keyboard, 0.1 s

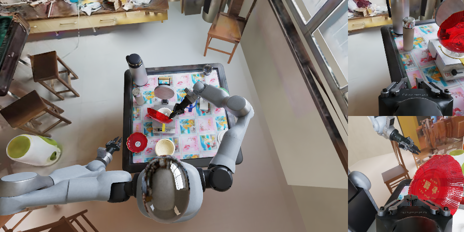R -39 1107 384, -72 40 -57, -46 34 82, 2. L -377 1139 256, 17 65 75, 98 0 -22, 21. Camera 1361, 0 94 34, 100 0 0

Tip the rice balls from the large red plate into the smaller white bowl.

R> x2
